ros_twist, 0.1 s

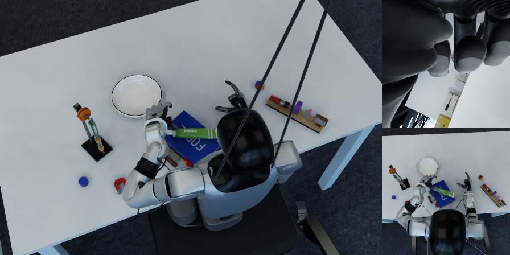R 368 -100 69, 51 84 19, 79 -54 29, 84, tips -30 46 135, -27 149 126, -32 75 77, -47 78 73, -57 80 60. L 302 99 121, 3 -58 -82, 99 -7 8, 69, tips 7 57 136, 5 142 130, 14 82 77, 29 84 75, 42 84 66. Camera -418 243 1305, 49 -14 -86, -28 -96 0

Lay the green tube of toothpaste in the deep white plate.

right_twist: {linear: {x: 0.000, y: 0.000, z: 0.000}, angular: {x: 0.00, y: 0.00, z: 0.00}}
right_gripper: {position: 0.084}
right_thumb: {thumb_x: 0.000, thumb_y: 0.000, thumb_z: 0.000}
right_index: {index_x: 0.000, index_y: 0.000, index_z: 0.000}
right_middle: {middle_x: 0.000, middle_y: 0.000, middle_z: 0.000}
right_ring: {ring_x: 0.000, ring_y: 0.000, ring_z: 0.000}
right_little: {little_x: 0.000, little_y: 0.000, little_z: 0.000}
left_twist: {linear: {x: -0.027, y: -0.037, z: 0.002}, angular: {x: 0.59, y: 0.21, z: -0.33}}
left_gripper: {position: 0.067}
left_thumb: {thumb_x: 0.000, thumb_y: 0.000, thumb_z: 0.000}
left_index: {index_x: 0.000, index_y: 0.000, index_z: 0.000}
left_middle: {middle_x: 0.000, middle_y: 0.000, middle_z: 0.000}
left_ring: {ring_x: 0.000, ring_y: 0.000, ring_z: 0.000}
left_little: {little_x: 0.000, little_y: 0.000, little_z: 0.000}
